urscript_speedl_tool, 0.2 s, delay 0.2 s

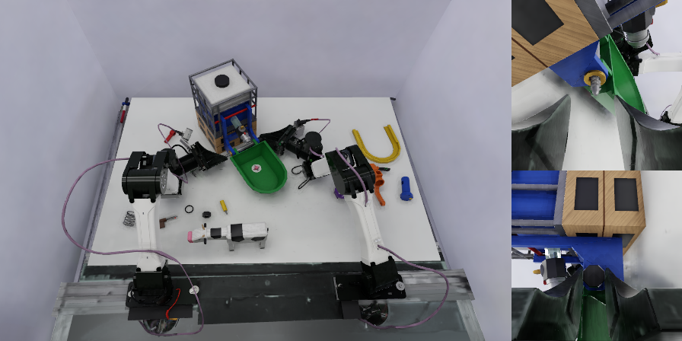R 52 922 701, -82 -1 57, 0 100 1, 22. L -101 925 610, 85 -1 53, 26 -86 -44, 48. Camera 981, 2 86 52, 100 -2 0

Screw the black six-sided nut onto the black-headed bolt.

speedl(in_tool([0.000, 0.000, 0.000, 0.00, 0.00, 0.00]), a=5) # right
rq_move(255) # right
speedl(in_tool([-0.002, -0.003, -0.001, 0.00, 0.00, 0.00]), a=5) # left
rq_move(124) # left
